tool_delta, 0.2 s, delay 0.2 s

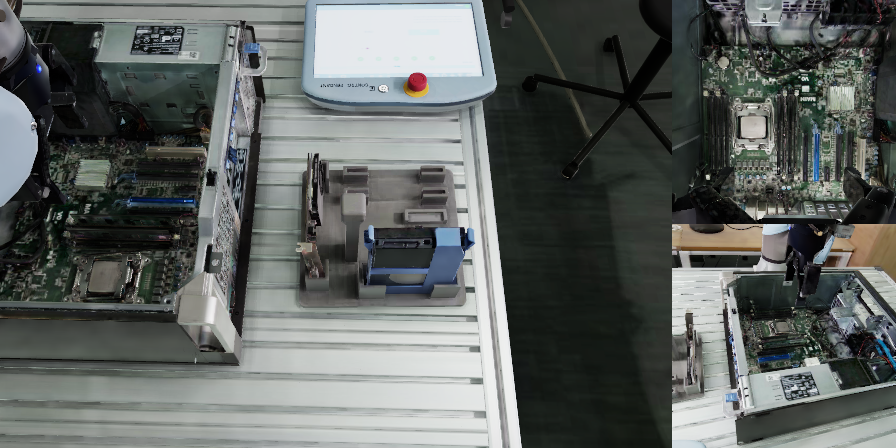R -290 519 340, 0 100 0, 3 0 100, 88. Camera 734, -1 89 46, 100 1 0

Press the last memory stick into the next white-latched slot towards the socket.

done
